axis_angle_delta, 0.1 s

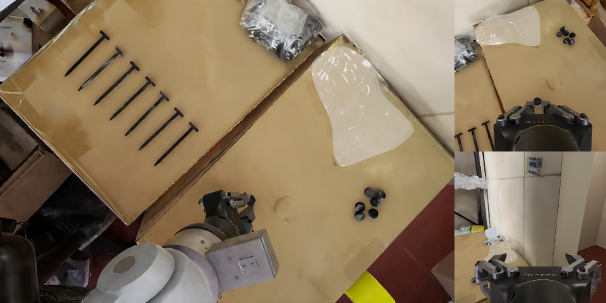R 420 -334 205, 93 27 -25, 27 -96 0, 102. L 492 38 97, 16 -43 -89, -93 -36 0, 13. Camera 596 150 729, -5 -12 -99, 1 -99 12

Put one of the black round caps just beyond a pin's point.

left position: 1.1 6.3 -0.2; rotation: 0.00 0.01 1.00 10.0; gripper: 0.0
